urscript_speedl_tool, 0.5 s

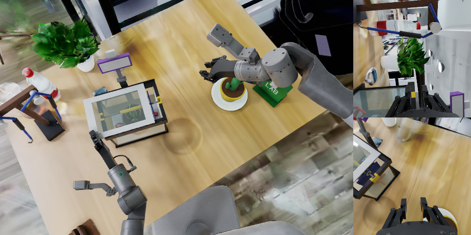R 90 716 394, -59 71 38, 54 0 84, 26. L -280 847 217, -57 0 82, 0 -100 0, 20. Camera 1025, 0 95 31, 100 0 0

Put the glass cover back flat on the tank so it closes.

speedl(in_tool([0.000, 0.000, 0.000, 0.00, 0.00, 0.00]), a=5) # right
rq_move(163) # right
speedl(in_tool([0.058, 0.003, 0.031, -0.01, -0.62, 0.01]), a=5) # left
rq_move(183) # left
